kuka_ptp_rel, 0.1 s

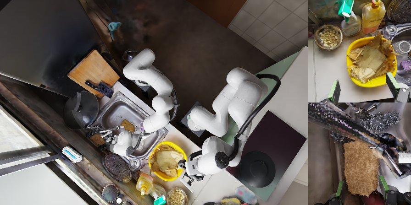R joints -95 -80 115 -110 30 149 131, 643 -187 45, 42 -65 -64, -79 9 -61, 66. L joints 6 -64 7 -161 2 127 10, 346 370 398, 49 0 -87, 3 -100 1, 87. Camera 263 57 1418, -12 -10 -99, -65 76 0

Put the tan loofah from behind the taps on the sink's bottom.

R: PTP_REL {A1 -0.19, A2 -0.10, A3 0.07, A4 0.07, A5 0.14, A6 0.16, A7 -0.12}
R: GRIP(66.0)
